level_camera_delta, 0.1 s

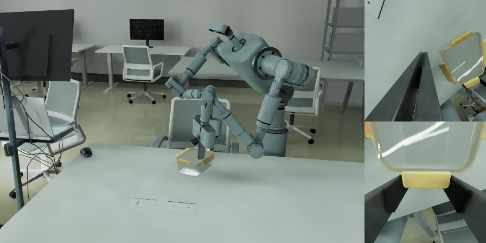R 133 805 1777, -5 100 -8, -83 0 55, 65. L 89 726 1509, -6 99 14, -41 -15 90, 0. Camera 879, 0 34 94, 100 0 0

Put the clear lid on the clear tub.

R500500500500500500521 L497501517502497500500
